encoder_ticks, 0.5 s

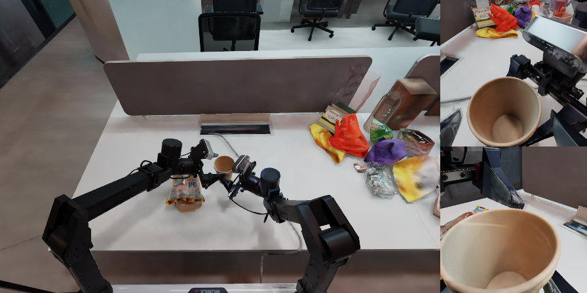R joints 18 100 40 54 -37 -4, 401 -68 154, 56 82 -12, 82 -57 -2, 68. L joints -30 104 76 1 38 20, 395 -43 199, 28 -89 -37, -95 -31 1, 87. Camera -56 -69 853, 64 2 -77, 0 -100 -3
2257,3191,2506,2664,1623,1999,68,1706,3227,2912,2058,2483,2273,87

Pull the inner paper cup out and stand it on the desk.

2257,3191,2506,2664,1622,1999,66,1686,3262,2950,2066,2464,2259,88
